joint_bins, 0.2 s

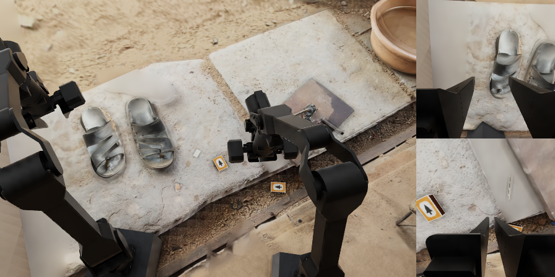R joints 22 120 69 -40 0 10, 324 -93 47, -1 -1 -100, 21 -98 0, 7. L joints 37 108 87 -63 0 -1, 301 449 191, 9 5 -99, 61 -79 1, 50. Camera -27 6 905, 42 6 -91, 14 -99 0

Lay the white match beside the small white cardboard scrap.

117 140 148 122 128 115 52 128 128 128 128 128 128 147
